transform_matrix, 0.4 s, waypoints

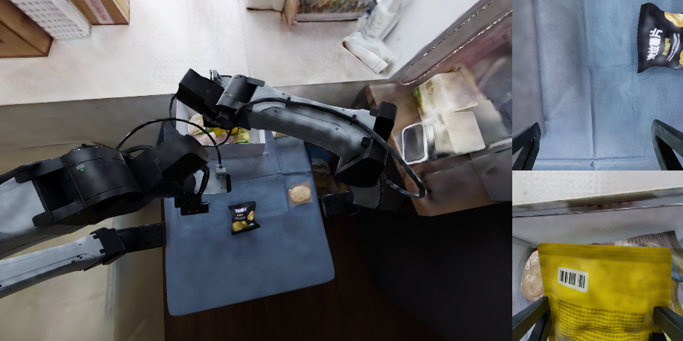R 358 31 133, 57 11 -81, -1 -99 -14, 76. L 129 102 150, 4 -26 -96, -100 3 -4, 96. Camera 67 -6 569, 20 -9 -98, -16 -99 6
right matrix: 0.820 -0.014 0.573 0.358 -0.093 -0.990 0.108 0.031 0.566 -0.141 -0.812 0.133; gripper: 0.076
left matrix: -0.040 -0.999 0.035 0.129 -0.965 0.029 -0.261 0.102 0.260 -0.045 -0.965 0.150; gripper: 0.096

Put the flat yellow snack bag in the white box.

right matrix: 0.826 -0.013 0.563 0.359 -0.068 -0.995 0.077 0.024 0.559 -0.102 -0.823 0.113; gripper: 0.075
left matrix: -0.015 -0.999 0.040 0.093 -0.989 0.009 -0.149 0.067 0.148 -0.042 -0.988 0.136; gripper: 0.097
